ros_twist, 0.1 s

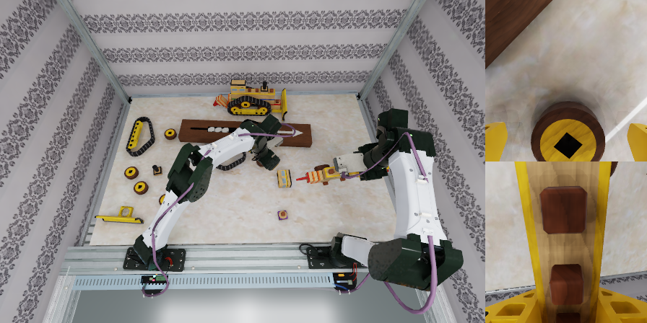R 234 -361 202, 25 -7 -97, 96 12 24, 31. L 380 -78 28, 21 -22 -95, -74 -67 -1, 84. Camera -102 2 848, 49 1 -87, -1 -100 -1

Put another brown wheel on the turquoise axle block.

right_twist: {linear: {x: 0.000, y: 0.000, z: 0.000}, angular: {x: 0.00, y: 0.00, z: 0.00}}
right_gripper: {position: 0.000}
left_twist: {linear: {x: 0.000, y: 0.000, z: 0.000}, angular: {x: -0.03, y: 0.00, z: 0.00}}
left_gripper: {position: 0.085}
